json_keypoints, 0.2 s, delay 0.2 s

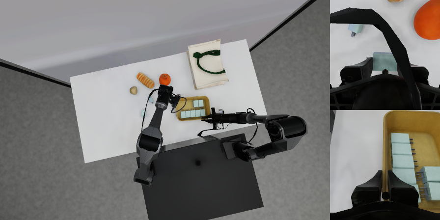R 230 -127 63, 12 78 -61, 99 -11 5, 8. L 425 104 86, 5 4 -100, 66 -75 1, 47. Camera 291 124 895, 6 -1 -100, -20 -98 -1
{"right": {"points": [215.7, -221.1, 136.7, 216.3, -125.9, 62.3, 244.0, -129.0, 63.8]}, "left": {"points": [418.7, 99.8, 206.1, 447.0, 79.0, 86.5, 402.4, 129.4, 86.2]}}

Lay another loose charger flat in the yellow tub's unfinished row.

{"right": {"points": [215.7, -221.1, 136.7, 219.0, -126.2, 62.4, 241.0, -128.7, 63.6]}, "left": {"points": [383.8, 46.3, 235.3, 416.0, 30.2, 116.8, 364.8, 63.6, 114.2]}}
